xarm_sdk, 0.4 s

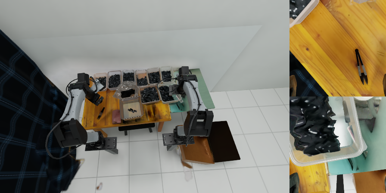R 277 -287 630, 25 -2 -97, -9 -100 0, 97. L 284 288 632, 30 1 -95, -60 -77 -20, 98. Camera -178 -47 1428, 49 -1 -87, -6 -100 -2
right.set_servo_cartesian([277.1, -287.2, 630.4, 180.0, -14.4, -5.0])
right.set_gripper_position(839)
left.set_servo_cartesian([283.9, 287.8, 632.5, -168.1, -13.0, -40.5])
left.set_gripper_position(845)

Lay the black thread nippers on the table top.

right.set_servo_cartesian([277.1, -287.2, 630.4, 180.0, -14.5, -4.9])
right.set_gripper_position(848)
left.set_servo_cartesian([279.3, 287.1, 630.5, -169.4, -10.8, -40.7])
left.set_gripper_position(850)
